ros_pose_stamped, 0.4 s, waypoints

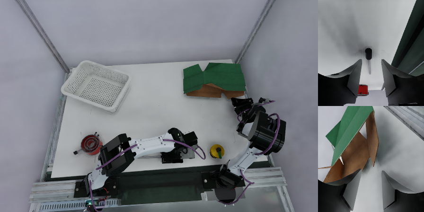R 410 -463 57, 95 -15 -26, -30 -60 -74, 45. L 125 -25 28, -3 3 -100, -100 1 3, 45. Camera -85 13 959, 48 -3 -88, -6 -100 0
right_pose: {position: {x: 0.4100, y: -0.4629, z: 0.0570}, orientation: {x: -0.690, y: 0.394, z: -0.568, w: 0.215}}
right_gripper: {position: 0.0451}
left_pose: {position: {x: 0.1252, y: -0.0254, z: 0.0279}, orientation: {x: -0.703, y: 0.711, z: 0.021, w: 0.001}}
left_gripper: {position: 0.0453}

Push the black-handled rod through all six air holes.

right_pose: {position: {x: 0.4095, y: -0.4633, z: 0.0573}, orientation: {x: -0.689, y: 0.391, z: -0.570, w: 0.217}}
left_pose: {position: {x: 0.1287, y: -0.0337, z: 0.0139}, orientation: {x: -0.697, y: 0.717, z: 0.012, w: 0.013}}
left_gripper: {position: 0.0439}
